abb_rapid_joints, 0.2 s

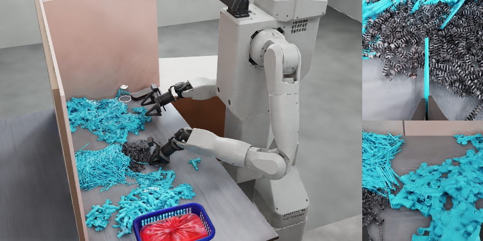R joints 31 -3 -3 126 -3 -26 0, 450 -248 139, 93 -1 -35, -1 -100 2, 89. L joints 8 29 -50 -105 51 32 -41, 502 23 14, 70 -20 -69, -27 -96 0, 2. Camera 868 1508 1298, -27 -78 -56, -94 33 0
T_ROB_R: MoveAbsJ [30.5,-2.9,-3.2,125.9,-3.2,-26.3,-0.1], vmax, fine, tool0;
T_ROB_R: g_MoveTo 89.4;
T_ROB_L: MoveAbsJ [7.9,29.3,-49.7,-104.8,51.2,32.1,-41.0], vmax, fine, tool0;
T_ROB_L: g_MoveTo 2.4;

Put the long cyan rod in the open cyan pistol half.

T_ROB_R: MoveAbsJ [30.4,-3.0,-3.3,126.0,-3.2,-26.6,-0.1], vmax, fine, tool0;
T_ROB_L: MoveAbsJ [7.8,29.2,-49.7,-104.8,51.4,32.2,-40.9], vmax, fine, tool0;
T_ROB_L: g_MoveTo 0.0;
